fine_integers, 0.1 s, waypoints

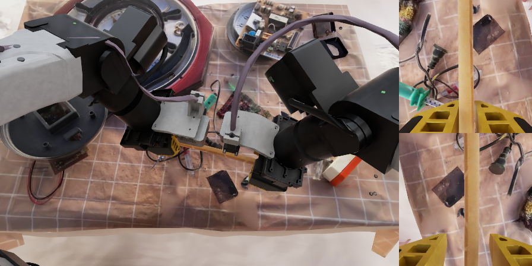R 217 -80 108, 8 35 -93, 97 -22 -1, 35. L 251 62 101, -10 -46 -88, -98 22 0, 10. Camera 54 3 556, 43 4 -90, 5 -100 -2
21674,-7981,10769,-22538,-17923,-4138,3543,25137,6235,10129,17088,-21302,4226,1017

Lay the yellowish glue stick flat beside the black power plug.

21403,-10494,11332,-22582,-17826,-4267,3624,25253,7480,9420,17090,-21240,4209,0
